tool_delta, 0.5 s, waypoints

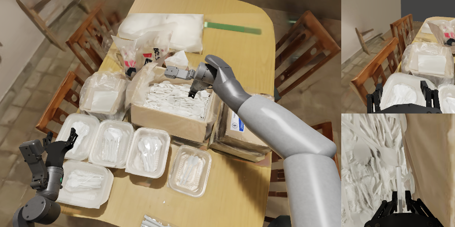R 94 721 438, -10 94 34, 32 -29 90, 15. L -387 626 207, -17 25 95, 98 -2 18, 72. Camera 803, 0 91 41, 100 0 0

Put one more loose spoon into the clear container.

R499500503500500500485
